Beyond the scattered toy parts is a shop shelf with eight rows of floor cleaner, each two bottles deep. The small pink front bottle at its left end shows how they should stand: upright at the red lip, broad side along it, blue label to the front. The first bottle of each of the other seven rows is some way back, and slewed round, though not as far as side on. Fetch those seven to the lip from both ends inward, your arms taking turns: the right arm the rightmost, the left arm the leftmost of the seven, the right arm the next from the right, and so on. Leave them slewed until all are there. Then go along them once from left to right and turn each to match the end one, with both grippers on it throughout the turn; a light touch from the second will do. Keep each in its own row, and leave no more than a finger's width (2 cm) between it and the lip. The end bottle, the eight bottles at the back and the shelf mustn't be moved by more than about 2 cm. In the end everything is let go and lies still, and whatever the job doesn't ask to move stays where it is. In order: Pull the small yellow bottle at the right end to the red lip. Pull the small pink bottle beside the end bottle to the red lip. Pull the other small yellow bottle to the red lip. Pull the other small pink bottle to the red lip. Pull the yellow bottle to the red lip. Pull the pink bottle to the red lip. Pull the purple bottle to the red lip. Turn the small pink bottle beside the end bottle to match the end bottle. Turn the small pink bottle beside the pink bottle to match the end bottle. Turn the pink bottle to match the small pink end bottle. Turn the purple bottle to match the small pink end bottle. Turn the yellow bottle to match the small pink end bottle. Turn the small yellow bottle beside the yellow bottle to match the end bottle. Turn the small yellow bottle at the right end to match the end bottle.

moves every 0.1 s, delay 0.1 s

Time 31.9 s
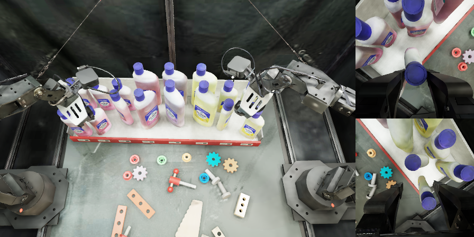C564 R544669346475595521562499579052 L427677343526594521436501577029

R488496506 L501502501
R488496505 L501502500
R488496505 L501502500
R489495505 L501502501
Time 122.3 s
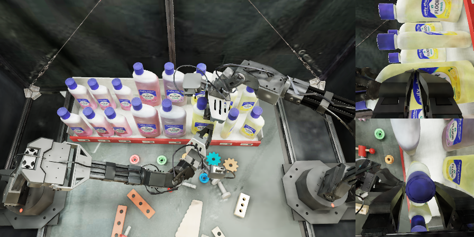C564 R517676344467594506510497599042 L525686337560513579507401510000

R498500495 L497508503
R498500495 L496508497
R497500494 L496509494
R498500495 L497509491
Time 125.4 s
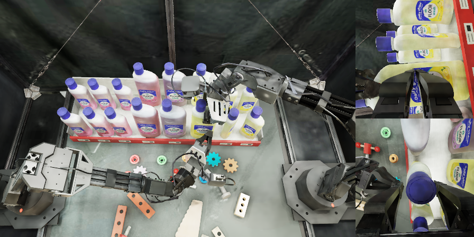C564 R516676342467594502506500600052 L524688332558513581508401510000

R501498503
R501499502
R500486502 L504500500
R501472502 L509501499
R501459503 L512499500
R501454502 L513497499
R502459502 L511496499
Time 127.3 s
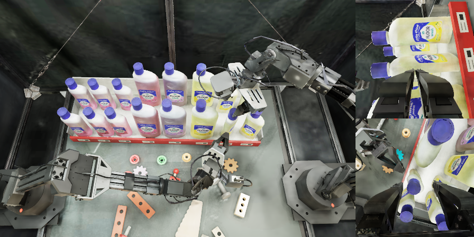C564 R535667341469594489463498593052 L538690332558514580510401510000

R510513498498496500500 L508493499
R505513497 L507493499
R503514497 L507494500
R501513497 L506493500
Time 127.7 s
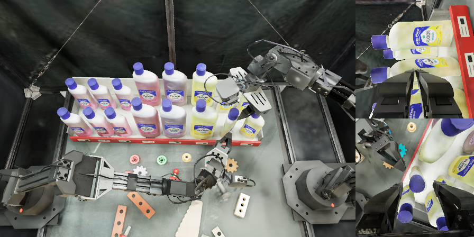C564 R538671341470594486457499590052 L540690331558514580510401510000

R501511498 L505494500
R501509498 L505494499
R501509498 L505494499
R501510498 L505494500
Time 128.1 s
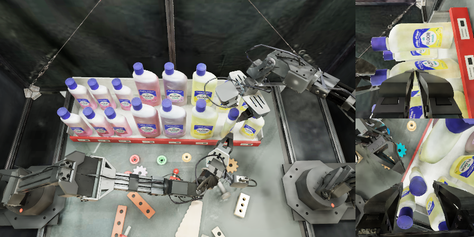C564 R538674341469594486457499590052 L541690331558514580510401510000

R501509498 L504493500
R501506498 L504493499
R501504498 L503493499
R502503498 L503493499
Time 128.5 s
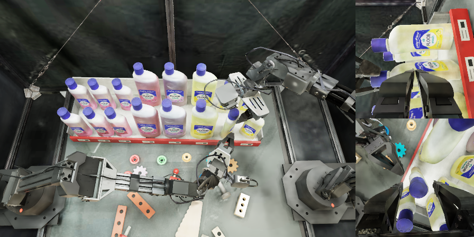C564 R538676341469594487457499590052 L541690331558514580510401510000

R501503499 L502493500
R501503498 L502493500
L502494499
L501496500
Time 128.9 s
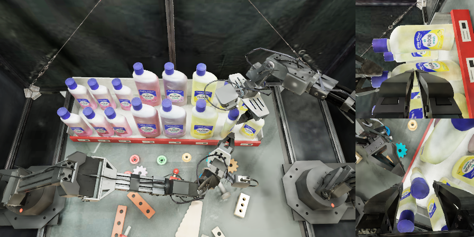C564 R538677340469594486457499590052 L542690331558514580509401510000

L500497500
L500498500
L500497499
L500497499
L500497500
L500497499
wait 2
R500500500501500500460
R500500500501500500460
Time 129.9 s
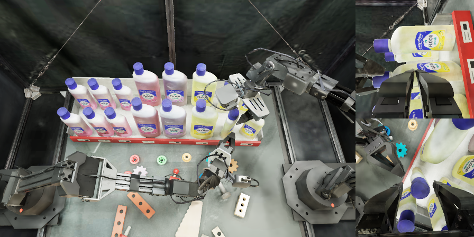C564 R538677340469594486457500590046 L542689331558514580509401510000

R500500500500500500460
R500499500500500500470
R500500500500500500470 L501498499
R500499500500500500470
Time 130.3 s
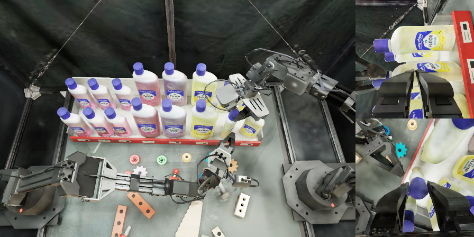C564 R538677340469594486457499590030 L542689331558514580509401510000

L500499511
L501499522
L500499526
L499498529
L498498522
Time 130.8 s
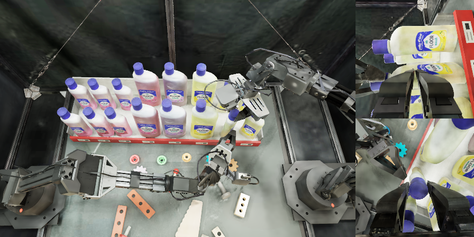C564 R538677340469594486457499590030 L543690333559514579509401510000

L498499513
R499499500500503500490 L496498513
R499499500500507500490 L495498512
R498500500500514500490 L493499512
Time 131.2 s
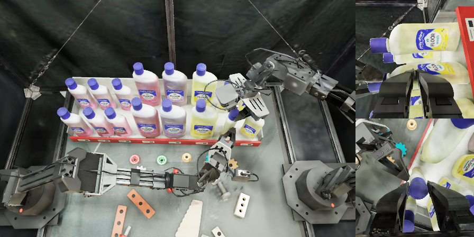C564 R538677340469594486459500591030 L543690336560514579509401510000

R498500499501519500490 L491499512
R497499498501520501490 L490500511
R497500497501520501490 L490499511
R497499498501520501490 L490500512
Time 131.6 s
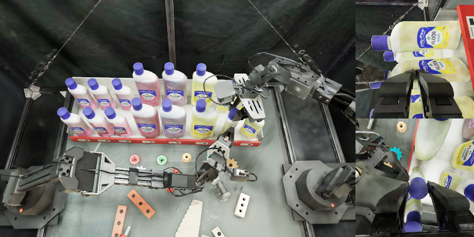C564 R538677341467594493479500598030 L542689336560513579509401510000

R497499497501519500490 L490501511
R497500497501519500490 L490501511
R497500497501520500490 L491501511
R497500496501519501490 L491500512
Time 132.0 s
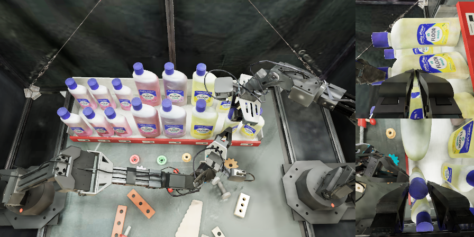C564 R538677341467594503509500600030 L540689336560513579509401510000

R497500497501519501490 L491500512
R497500497501519500490 L491501513
R497500497501519500490 L491501514
R497500498502519500490 L491501515
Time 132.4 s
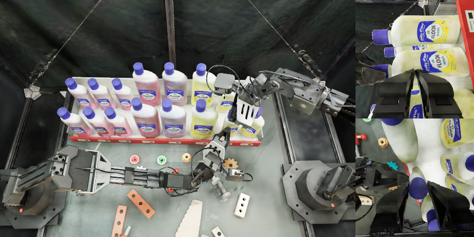C564 R537677341469594511535500594030 L539689336560513579509401510000

R498500498502519500490 L491501516
R498500499502512500490 L492502515
R498500498501504500490 L494502514
R498500498 L494501508
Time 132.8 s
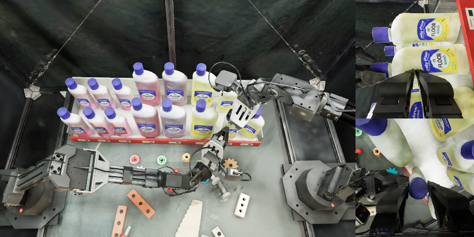C564 R537677341472594518553499584030 L538689336560513579509401510000

R498501499 L494502503
R498500499 L494502500
R498500499 L495501496
L496502494
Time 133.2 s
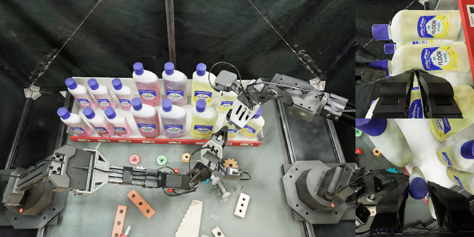C564 R537677341473594518554499584030 L536689336559513580508401510000

L497502491
L498502492
L498502492
L498502494
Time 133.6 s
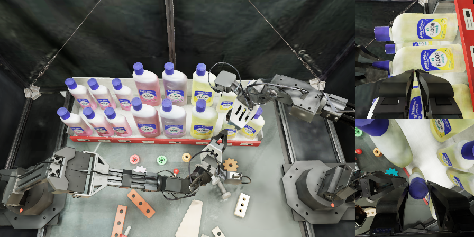C564 R537677341472594519553499585030 L536689333558513580508401511000

L498502497
L498502501
L498502501
L498502502
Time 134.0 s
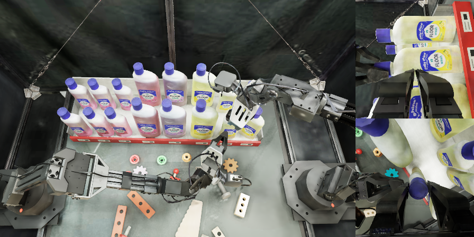C564 R537677341472594519553499585030 L536688332558513580508401511000

L498503501
L499502501
L499502501
hold
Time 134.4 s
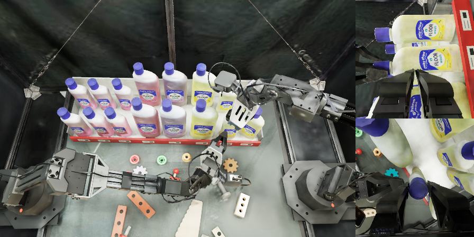C564 R537677341472594519553499585030 L536689332558513580508401510000

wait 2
R500500499500500500524
R500500500500500500524
R501500500500500500520
R501499502
R501500502
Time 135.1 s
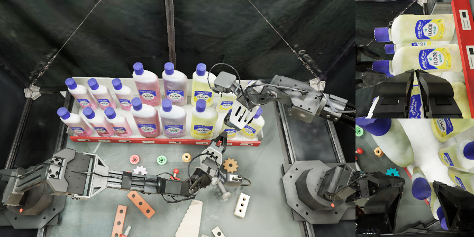C564 R537677340472594518553499585052 L536689332558513580509401510000

R501499502
R501499502
R504488501501499500500 L512501499500504500500
R507476499501497500500 L524500498499507500500
R515471501501494501500 L531501499500508499500
R523471503501492501500 L531506501500507500500
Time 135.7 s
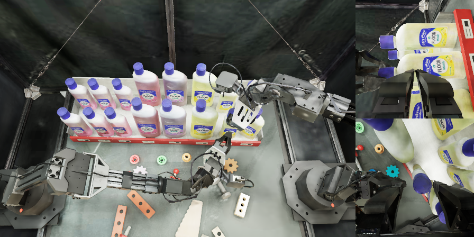C564 R539674339473595517550499586052 L540687330563513577508401510000

R532480506501491502500 L527511503500506501500
R537487506500490502500 L524510502500506501500
R538496505499491501500 L520511502500505501500
R525500502499495500500 L513510502500503501500
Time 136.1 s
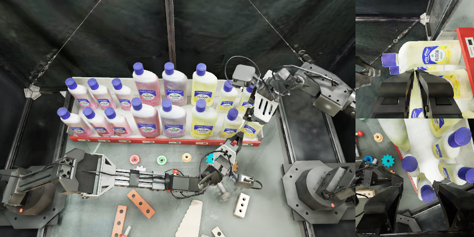C564 R548668341470594515540498592052 L548686330568513572508401510000

R516504500499496500500 L516511503500504501500
R512508499499495500500 L521510502500505501500
R510507500499497500500 L518510503500504501500
R505510501 L514510504499503501500
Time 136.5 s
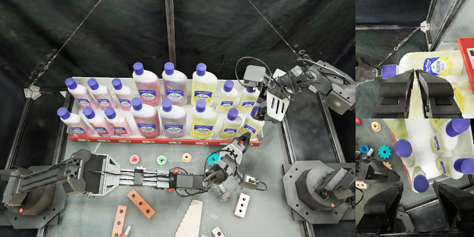C564 R556669342469594512533498594052 L555686329572512568509401508000

R501512501 L511510504
R500512501 L510511504499502501500
R500512500 L508511504
R500511501 L508511503500502501500
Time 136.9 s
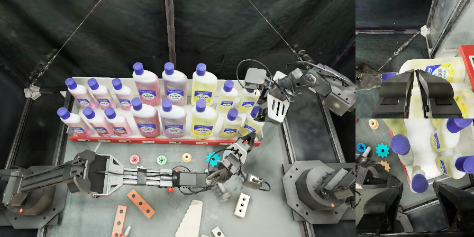C564 R556672342469594513533498595052 L558686329574513566509401508000

R500512501 L507510504
R500511501 L507510504
R500510501 L507510504499501501500
R500508501 L505511503
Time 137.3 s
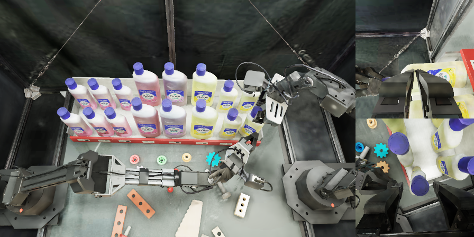C564 R556675342468594513533498595052 L560686329576512564510401508000

R500506500 L503510504
R500503500 L501510504
R500503500 L501510504
R500503500 L501510504
R500503500 L501510505
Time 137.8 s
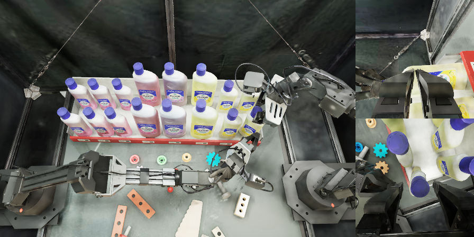C564 R556677343468594513533498595052 L561687329576513564510401508000

R500503500 L500508505
L500504502
L500503501
L501501499
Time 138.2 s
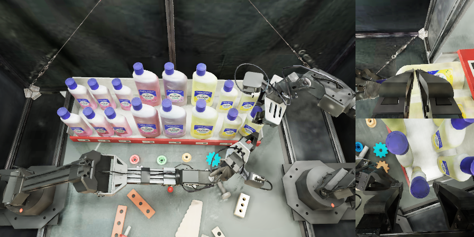C564 R556677343469594512533499595052 L561689331576514564511401508000

hold
hold
hold
hold
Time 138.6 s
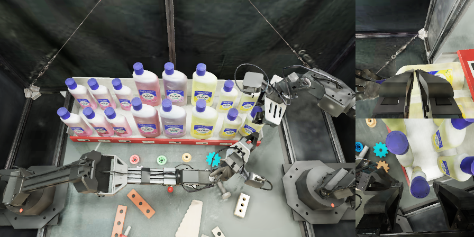C564 R556677343469594512533499595052 L562689331576514564511401509000

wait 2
R500500500500500500460
R500500500500500500460
R500500500500500500460
R500500500500500500470
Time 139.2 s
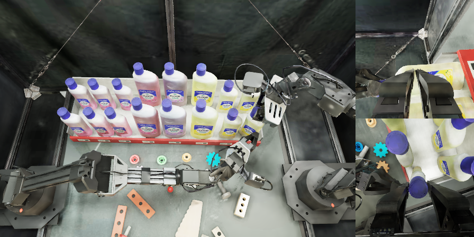C564 R556677343469594512533499595030 L562689331576514564511401509000

R500500500500500500470
R500499500500500500470
L500501510
L501501520
L501499523
